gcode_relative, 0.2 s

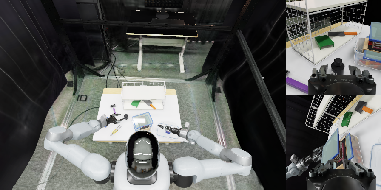R 412 -141 147, 42 84 -35, 16 -44 -88, 25. L 532 188 73, 56 -66 -50, -77 -64 0, 56. Camera -140 5 1406, 57 0 -82, 1 -100 1

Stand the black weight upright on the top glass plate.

T1 G91 G1 X-0.5 Y-3.4 Z2.4 A-2.6 B-1.0 C0.2 S24.8
T2 G91 G1 X0.0 Y0.0 Z0.0 A0.0 B0.0 C0.0 S55.1
